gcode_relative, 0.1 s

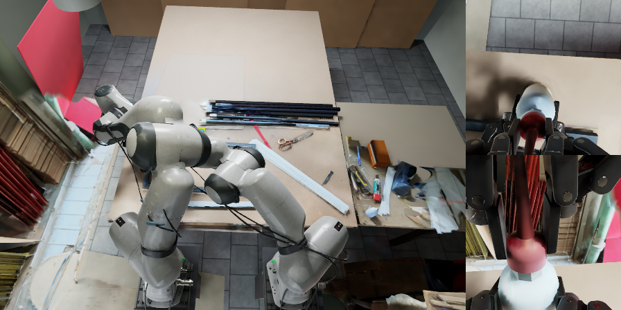R 513 468 52, 13 89 -44, 99 -14 0, 53. L 512 462 122, -1 0 -100, 100 5 -1, 30. Camera -136 9 1169, 50 -1 -87, 2 -100 3

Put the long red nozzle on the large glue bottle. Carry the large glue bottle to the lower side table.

T1 G91 G1 X0.0 Y0.0 Z0.0 A0.0 B0.0 C0.0 S13.1
T2 G91 G1 X0.2 Y0.4 Z-2.4 A0.0 B0.0 C0.0 S0.0
